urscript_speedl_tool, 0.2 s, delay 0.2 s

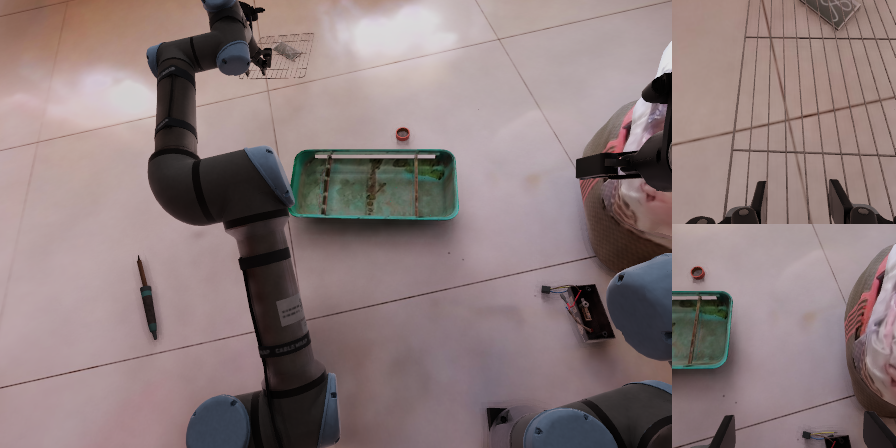R 357 533 344, 1 88 47, 100 2 -6, 88. L -326 815 953, -2 95 30, 100 3 -1, 46. Camera 962, -9 88 46, 99 11 0

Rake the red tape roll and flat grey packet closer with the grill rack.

speedl(in_tool([0.000, 0.000, 0.000, 0.00, 0.00, 0.00]), a=5) # right
rq_move(0) # right
speedl(in_tool([0.000, 0.000, 0.000, 0.00, 0.00, 0.00]), a=5) # left
rq_move(240) # left
